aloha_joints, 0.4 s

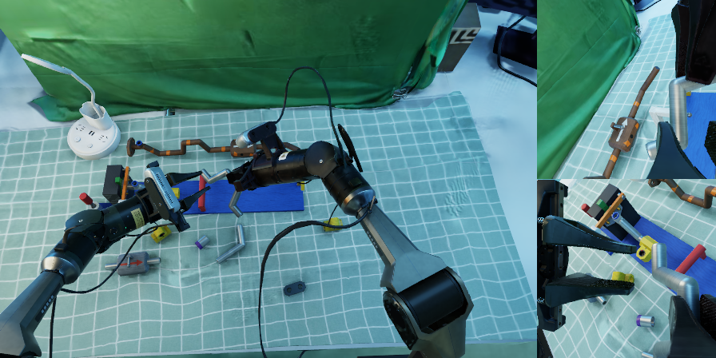R joints 26 106 -91 49 52 -34, 388 18 212, 20 75 -64, 64 -59 -49, 14. L joints -10 86 -50 81 -45 -34, 375 92 211, 55 -78 -30, -81 -42 -41, 28. Camera 48 -27 902, 43 -3 -90, -3 -100 2
[-0.179, 1.505, -0.880, 1.416, -0.786, -0.599, 0.28, 0.452, 1.857, -1.591, 0.861, 0.907, -0.599, 0.14]

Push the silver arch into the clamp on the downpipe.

[-0.178, 1.494, -0.871, 1.425, -0.788, -0.608, 0.29, 0.452, 1.857, -1.591, 0.861, 0.907, -0.598, 0.02]
